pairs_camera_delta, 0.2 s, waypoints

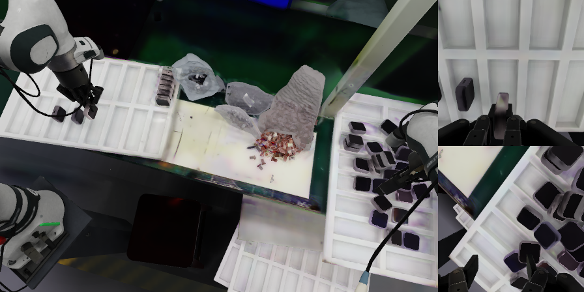R 438 104 701, -16 51 85, 86 -35 37, 66. L -404 -122 847, -2 55 83, 99 13 -6, 16. Camera 853, 0 -34 -94

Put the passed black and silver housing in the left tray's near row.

R: position x=+47 y=+17 z=+30 rotation rx=-6.3 ry=+3.6 rz=+1.4 grip=-1 | L: position x=-5 y=+11 z=+19 rotation rx=-0.1 ry=-0.4 rz=+0.7 grip=-16
